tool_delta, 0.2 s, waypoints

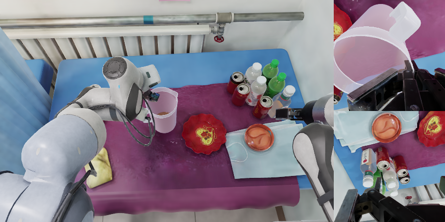R 374 769 367, -10 91 40, -99 -12 2, 88. L -89 921 526, 18 95 27, -91 5 42, 5. Camera 1142, -2 89 45, 100 2 0

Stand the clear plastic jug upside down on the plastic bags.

R493526517487513517500 L499489465500498480496
